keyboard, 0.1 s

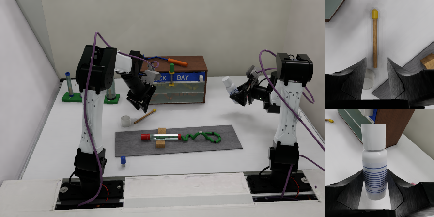R 306 723 1220, -83 4 56, 54 -24 81, 42. L -84 763 1163, 34 86 37, 76 -2 -65, 38. Camera 822, 0 55 84, 100 0 0

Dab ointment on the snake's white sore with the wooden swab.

R> x42 L> a6 r5 s9 k2 q5 z6
